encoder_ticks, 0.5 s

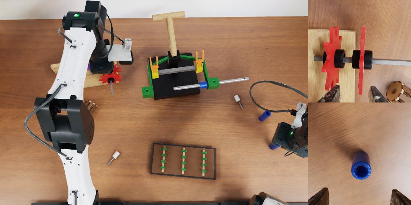R joints -26 74 48 -55 0 1, 207 -345 88, 13 -6 -99, -44 -90 0, 50. L joints -4 128 124 -83 2 76, 446 210 141, 7 -4 -100, -98 -17 -6, 23. Camera 25 41 881, 37 2 -93, 0 -100 -2
1753,2895,2589,1420,2046,2055,50,2002,3504,3463,1108,2073,2909,23

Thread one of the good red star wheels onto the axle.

1753,2895,2589,1420,2046,2055,51,2010,3497,3433,1119,2085,2922,22
